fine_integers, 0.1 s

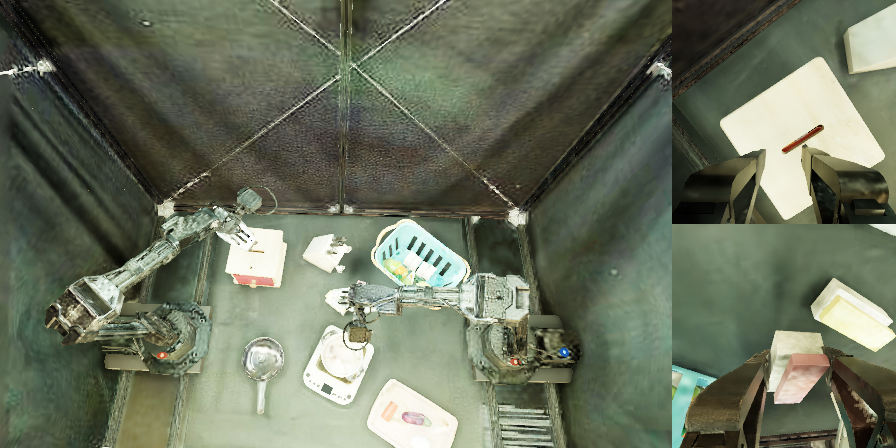R 112 -54 69, 17 1 -99, 6 100 2, 38. L 256 273 183, 22 -16 -96, -61 -80 0, 29. Camera -210 6 1259, 43 1 -90, 3 -100 0
11180,-5411,6903,957,29712,162,3780,25562,27347,18317,28695,-9683,4082,2898

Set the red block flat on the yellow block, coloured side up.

10844,-4820,7494,-1844,29445,805,0,25546,27365,18300,28694,-9686,4085,3004
